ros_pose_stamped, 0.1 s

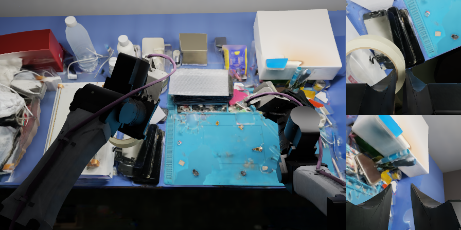R 424 -273 143, 97 -9 -22, 13 -58 81, 26. L 316 117 174, 38 -17 -91, -45 -89 -2, 13. Camera 4 -1 867, 45 5 -89, 2 -100 -5
right_pose: {position: {x: 0.4240, y: -0.2733, z: 0.1431}, orientation: {x: 0.707, y: 0.331, z: 0.537, w: 0.318}}
right_gripper: {position: 0.0264}
left_pose: {position: {x: 0.3162, y: 0.1166, z: 0.1739}, orientation: {x: 0.950, y: -0.228, z: 0.208, w: 0.042}}
left_gripper: {position: 0.0132}

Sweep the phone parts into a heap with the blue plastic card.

right_pose: {position: {x: 0.4529, y: -0.2687, z: 0.1348}, orientation: {x: 0.655, y: 0.377, z: 0.555, w: 0.347}}
right_gripper: {position: 0.0258}
left_pose: {position: {x: 0.3155, y: 0.1570, z: 0.1896}, orientation: {x: 0.952, y: -0.211, z: 0.217, w: 0.040}}
left_gripper: {position: 0.0000}
